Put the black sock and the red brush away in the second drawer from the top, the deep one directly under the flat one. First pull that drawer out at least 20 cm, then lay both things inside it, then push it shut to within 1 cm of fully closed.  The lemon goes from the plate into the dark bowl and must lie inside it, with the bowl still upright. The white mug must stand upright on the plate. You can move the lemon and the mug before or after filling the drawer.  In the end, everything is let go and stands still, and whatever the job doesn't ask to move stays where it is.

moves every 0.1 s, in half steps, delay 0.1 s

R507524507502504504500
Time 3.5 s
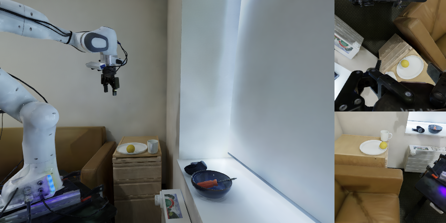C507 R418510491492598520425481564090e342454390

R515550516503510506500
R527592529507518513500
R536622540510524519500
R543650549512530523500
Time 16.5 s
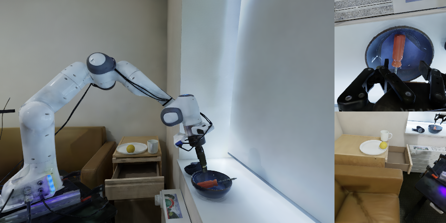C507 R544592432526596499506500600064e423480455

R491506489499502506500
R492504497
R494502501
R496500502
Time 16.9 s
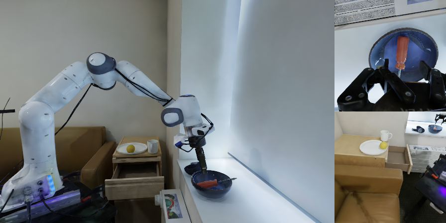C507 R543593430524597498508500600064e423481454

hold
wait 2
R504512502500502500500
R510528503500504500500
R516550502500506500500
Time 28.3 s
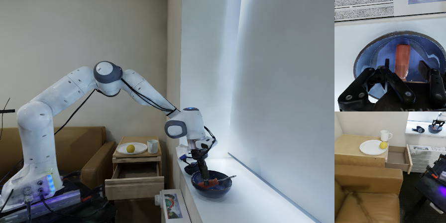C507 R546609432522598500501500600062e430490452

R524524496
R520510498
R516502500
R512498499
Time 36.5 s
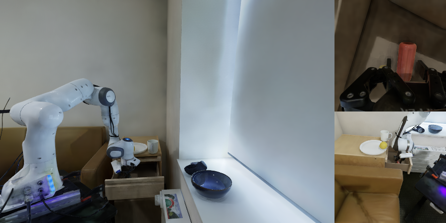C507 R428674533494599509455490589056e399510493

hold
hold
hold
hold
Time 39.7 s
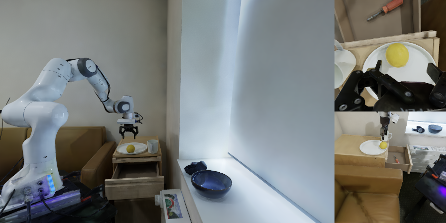C507 R424602573500600500400500507089e377475483

R515502512500494500500
R509504507
R502504504
R498504504
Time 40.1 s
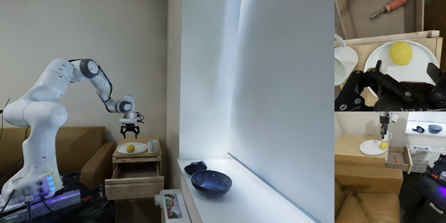C507 R427602574500600500400500504089e380476483

R496500502
hold
hold
hold
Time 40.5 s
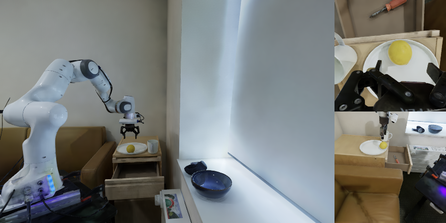C507 R426602575500600500400500503089e380476483

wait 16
R498512498500484500500
R498522496500466500500
R498530498500456498500
R498536502502452498500
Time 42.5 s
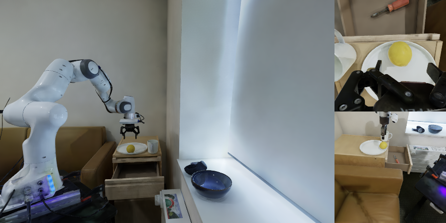C507 R426603574500600499400500494089e380476483

R501548508504464498500
R505560513506478499500
R509576515506490499500
R508588517506496499500
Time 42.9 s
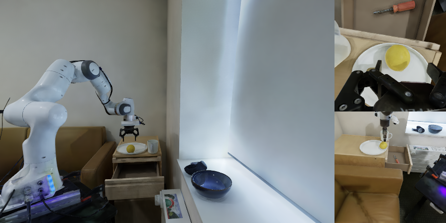C507 R425608572500600498403500477089e381478484

R508590519
R508588521
R508570525506498501500
R509554529506500501500
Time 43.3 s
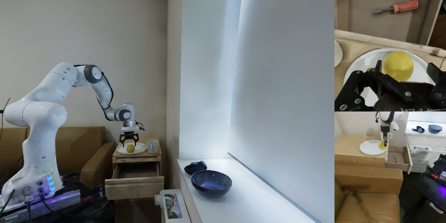C507 R425619571501600497403500476089e382482487

R509534531508500501500
R509522533508500501500
R509516531508500501500
R507516529508500501500
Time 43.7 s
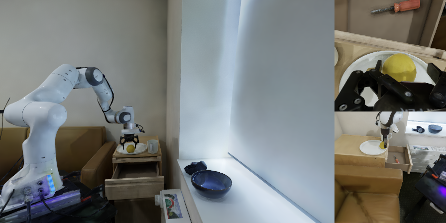C507 R425622571501600497403500476089e383485489

R507516527508500501500
R508518525508500501500
R506516521506500501500
R505512515
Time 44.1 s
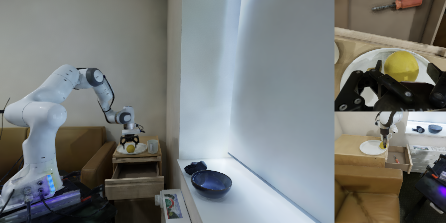C507 R426623573501600499403501475089e384486489

R501506510
R499502506
R498498504
R496496500
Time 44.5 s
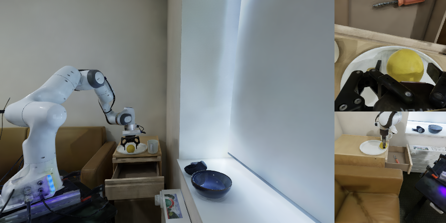C507 R427625574501600500403501475089e384488490

R498498498
R498498498
R498498496
R498498496
R498498496
R498498496
R498498496
R498498496
R498498496
R498498496
R498498496
R498498496
R498498496
R498498496500500500460
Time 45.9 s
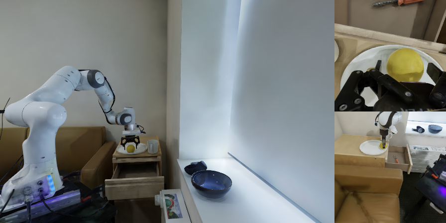C507 R426624575501600501403501476089e384488490

R498498498500500500460
R498496498500500500460
R498496500500500500460
R498498498500500500460
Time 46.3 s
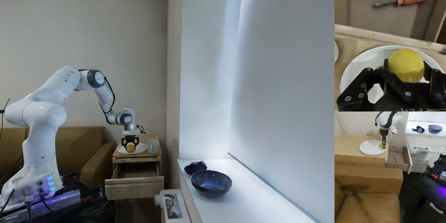C507 R426624574501600501403501476063e384488490

R498500498500500500460
R500500500500500500460
R500500500500500500460
hold
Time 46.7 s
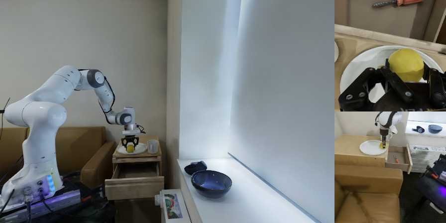C507 R426624574501600500403501476061e384487490

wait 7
R500482500500506500490
R500462500500510500490
R502424498500520498490
R504390496500528498490
R512356477500538498490
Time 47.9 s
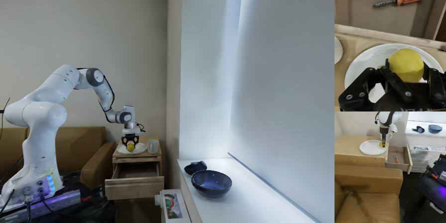C507 R427619575501600502402502479061e383484488

R522336460500546500490
R543342428500550500490
R562356404500552500490
R581392377498554500490
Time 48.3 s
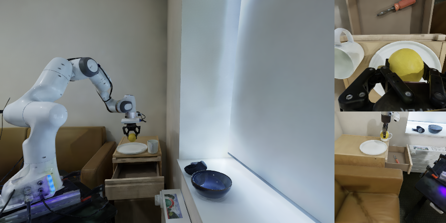C507 R432597571503600504400503499061e380472480

R592424363498554500490
R597456357498552500490
R601476355500552500490
R605486360502552498490
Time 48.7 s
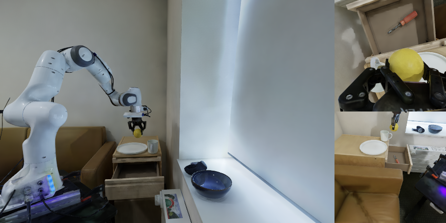C507 R448586552504600503403503523061e381462468

R610490366504552496490
R612488371504552496490
R613488375504552496490
R615486377504552496490
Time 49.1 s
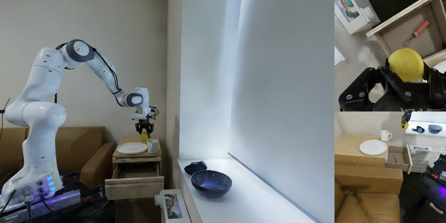C507 R465585529505600502411504546061e385459461

R617486379505552494490
R619486379505552494490e540496466
R621486379505552494490e541500470
R623486380505550494490
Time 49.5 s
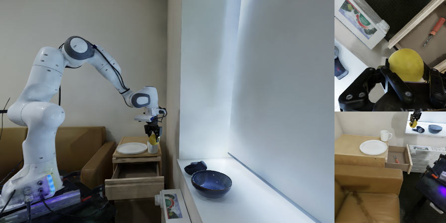C507 R482585508506600502425504566061e390458457

R622486382505550494490
R626486384505550492490
R634488385503552492490
R640492385501552492490
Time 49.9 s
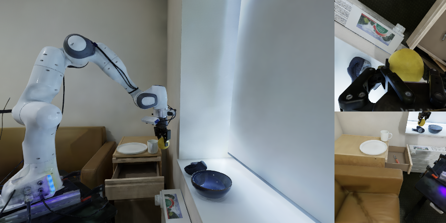C507 R497583487508600503443502582061e396458452

R646496384499552494490
R647498382498550496490
R647500380498550498490
R645502380498550500490
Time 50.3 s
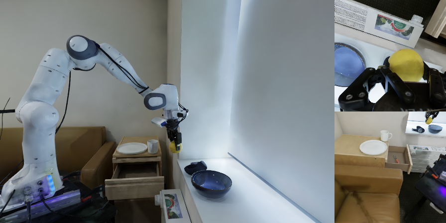C507 R515581467512599503465501594061e403461450

R645502378498550500490
R645504378498550500490
R645508378498550502490
R630522390498542502490
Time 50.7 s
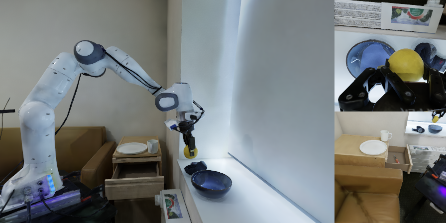C507 R532580446514599502489500599061e414468449

R616534403498534502490
R581550438496522504490
R551558469496512504490
R533546495498508504490e539546492
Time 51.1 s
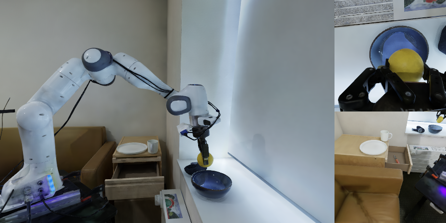C507 R545584430515599500503500600061e424477446

R525528509498506502490e527532493
R527510507
R528500501
R526500497
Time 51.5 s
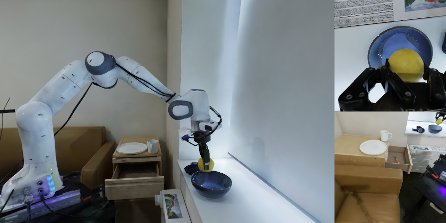C507 R545588431513599500504499600061e426480446

R522502496
R519504496
R515504495
R508504499
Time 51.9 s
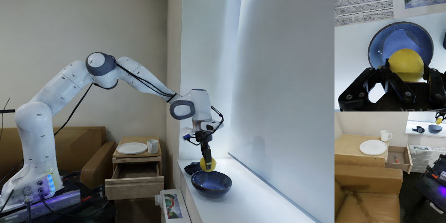C507 R548588431514599499506500600061e427481445

hold
hold
R496498502
R494496499
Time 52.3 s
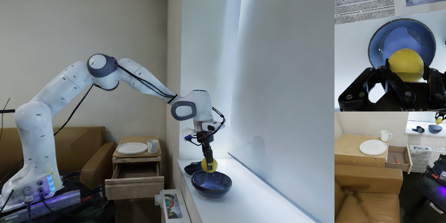C507 R549589431514599498507501600061e429483445

R494498499
R494498499
R496496500
R496496500
